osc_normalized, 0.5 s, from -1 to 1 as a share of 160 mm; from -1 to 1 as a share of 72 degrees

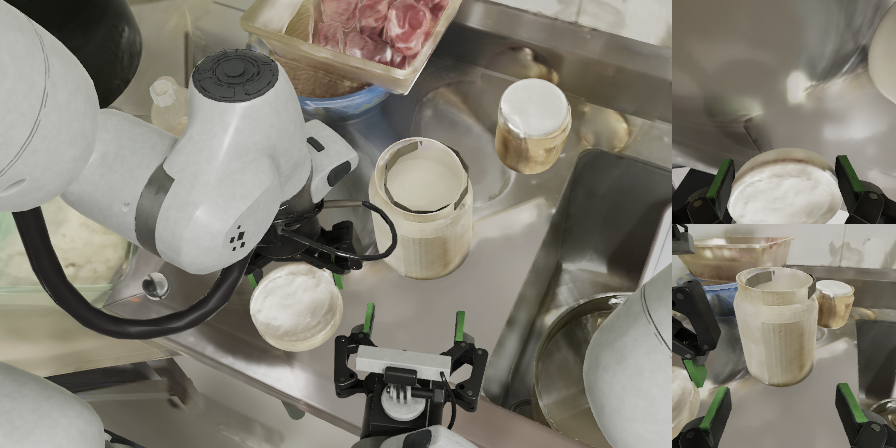R 307 140 94, 94 26 -21, 27 -96 0, 91. L 303 280 69, -4 -2 -100, 37 -93 0, 89. Camera -13 -6 891, 42 29 -86, 41 -91 -11

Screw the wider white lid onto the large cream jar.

[0.000, 0.000, 0.001, 0.000, 0.000, 0.000, -1.00, 0.352, -0.236, 0.599, -0.004, 0.001, 0.231, -0.54]
